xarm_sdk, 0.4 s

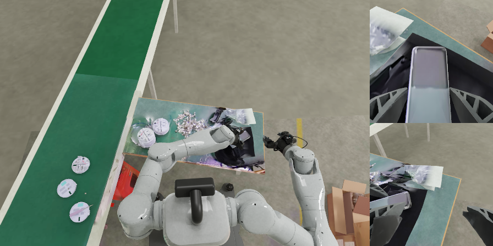R 389 -442 219, 80 15 -58, 16 -99 -3, 79. L 438 -298 99, 29 -55 -78, -88 -48 1, 49. Camera -105 27 1299, 49 -1 -87, -5 -100 -2
right.set_servo_cartesian([389.4, -441.5, 219.3, -177.5, -54.7, 7.2])
right.set_gripper_position(850)
left.set_servo_cartesian([437.7, -297.7, 99.0, 179.3, -38.5, -60.8])
left.set_gripper_position(532)

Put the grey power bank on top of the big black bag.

right.set_servo_cartesian([389.2, -441.5, 219.1, -177.5, -54.8, 7.3])
left.set_servo_cartesian([438.3, -298.9, 93.5, 179.9, -38.8, -61.3])
left.set_gripper_position(74)
